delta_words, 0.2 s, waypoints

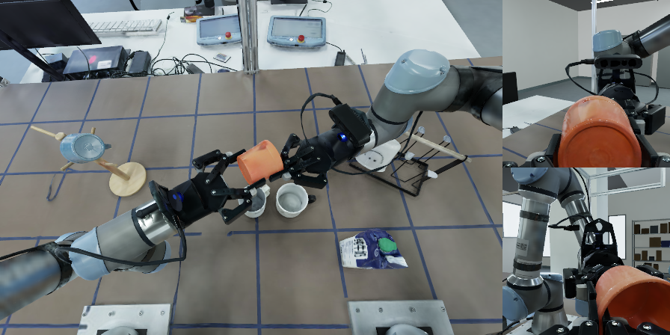R 26 382 157, -89 -7 -44, -44 0 90, 5. L -16 379 172, 85 6 52, 52 1 -85, 68. Camera 697, -4 91 41, 100 5 0

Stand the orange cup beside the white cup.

R tipaway 0 close 5 L open 19
